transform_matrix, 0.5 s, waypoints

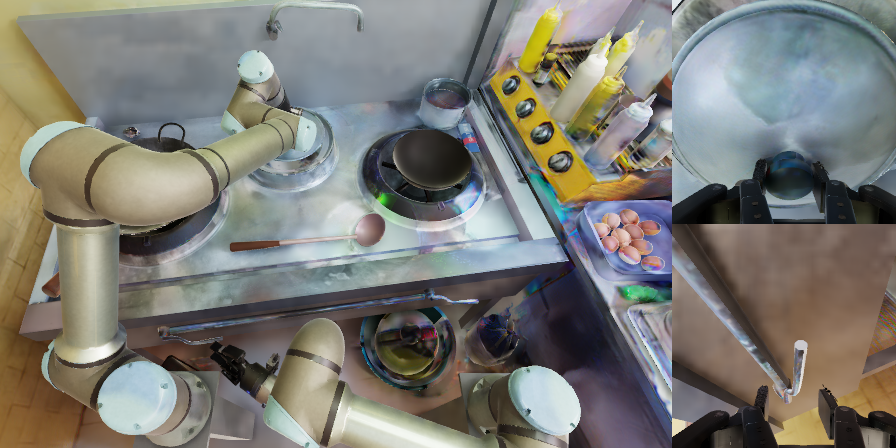R 153 344 -117, 51 86 -1, -35 20 -91, 44. L 793 167 147, 43 -10 -90, 24 97 1, 40. Camera -86 13 944, 53 0 -85, 0 -100 1
right matrix: 0.782 -0.353 0.513 0.153 -0.471 0.203 0.858 0.344 -0.407 -0.913 -0.007 -0.117; gripper: 0.044
left matrix: -0.870 0.243 0.428 0.793 0.221 0.970 -0.101 0.167 -0.440 0.006 -0.898 0.147; gripper: 0.040

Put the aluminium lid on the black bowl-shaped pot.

right matrix: 0.783 -0.352 0.513 0.153 -0.471 0.203 0.859 0.344 -0.406 -0.914 -0.007 -0.117
left matrix: -0.809 0.435 0.396 0.792 0.391 0.901 -0.189 -0.022 -0.439 0.002 -0.899 0.169; gripper: 0.000
